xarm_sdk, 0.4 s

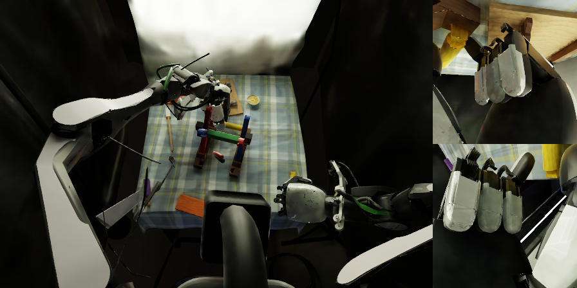R 249 -189 35, 2 0 -100, -7 -100 0, 31, tips 44 101 68, 46 44 73, 24 75 6, 38 73 -9, 50 73 -26. L 488 14 23, -48 -66 -58, 87 -23 -44, 29, tips 38 -100 72, 39 -44 74, 23 -73 11, 38 -73 -4, 48 -73 -18. Camera -12 25 755, 50 1 -86, 3 -100 1
right.set_servo_cartesian([248.5, -189.1, 34.6, -179.8, -1.1, -4.2])
right.set_gripper_position(272)
right.move_thumb(44.5, 101.0, 67.8)
right.move_index(46.0, 43.5, 73.3)
right.move_middle(23.9, 75.5, 5.6)
right.move_ring(38.2, 72.9, -8.8)
right.move_little(49.7, 72.7, -26.0)
left.set_servo_cartesian([488.1, 14.0, 23.3, -142.8, 42.8, 102.3])
left.set_gripper_position(258)
left.move_thumb(37.9, -99.6, 72.2)
left.move_index(38.8, -44.2, 74.4)
left.move_middle(22.9, -72.7, 11.3)
left.move_ring(38.2, -72.6, -3.5)
left.move_little(47.6, -73.1, -18.3)

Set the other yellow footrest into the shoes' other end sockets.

right.set_servo_cartesian([246.6, -186.1, 20.9, -179.6, -0.8, -4.6])
right.set_gripper_position(329)
right.move_thumb(44.4, 100.9, 67.8)
right.move_index(46.0, 43.8, 73.2)
left.set_servo_cartesian([488.2, 14.1, 23.2, -142.9, 42.8, 102.2])
left.set_gripper_position(318)
left.move_thumb(37.9, -98.9, 72.0)
left.move_index(38.9, -44.8, 74.2)
left.move_middle(23.0, -72.7, 11.3)
